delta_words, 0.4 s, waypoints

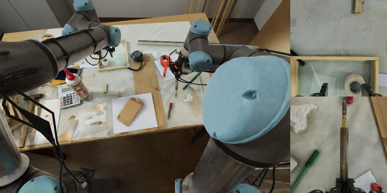R 167 705 498, -12 99 0, -98 -12 15, 12. L -237 686 627, 7 100 1, -99 7 -14, 55. Camera 766, -2 89 46, 100 2 0

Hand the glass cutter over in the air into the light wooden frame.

R left 112 up 101 away 53 tipaway 2 ccw 6 tipleft 32 close 12 L right 124 up 112 near 60 tipaway 2 cw 3 tipright 20
